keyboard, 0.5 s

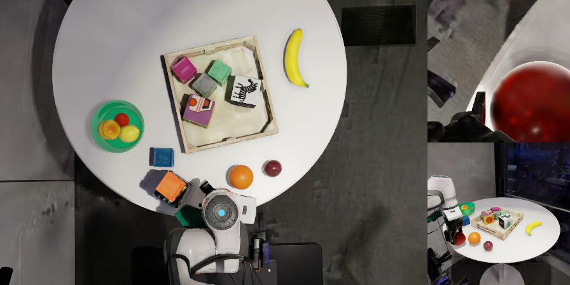R 18 1162 -77, 0 100 0, -64 0 77, 87. Camera 1200, 0 100 8, 100 0 0

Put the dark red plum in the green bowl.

> d11 r60 w2
